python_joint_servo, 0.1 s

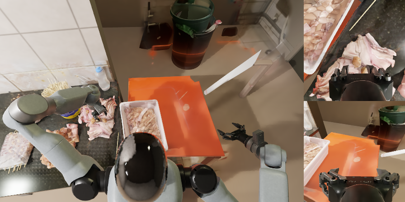R joints -143 47 111 121 55 -32 -50, 298 -459 237, 74 33 -59, 38 -92 -3, 102. L joints 111 53 -44 -104 -22 -13 46, 433 295 108, 0 0 -100, -65 76 0, 49. Camera -91 -23 1201, 51 -1 -86, -3 -100 0
right.servo_j([-2.498, 0.825, 1.929, 2.109, 0.954, -0.562, -0.867])
right.gripper.move(0.102)
left.servo_j([1.935, 0.924, -0.775, -1.813, -0.379, -0.236, 0.811])
left.gripper.move(0.049)

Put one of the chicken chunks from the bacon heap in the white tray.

left.servo_j([1.937, 0.925, -0.777, -1.817, -0.379, -0.232, 0.807])
